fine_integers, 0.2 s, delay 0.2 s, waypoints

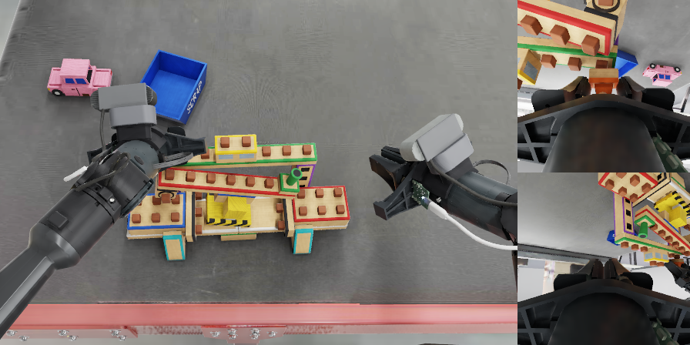R 323 -215 243, 68 48 -56, -58 82 1, 0. L 390 112 197, 69 -7 -72, -3 99 -12, 31. Camera -6 -4 840, 46 -5 -88, -4 -100 3
32269,-21485,24317,-6556,20823,3636,0,39024,11228,19682,-877,23760,-1282,3095

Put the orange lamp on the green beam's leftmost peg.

32187,-21397,24329,-6640,20806,3759,0,38028,10530,18714,-1151,24187,-1592,0
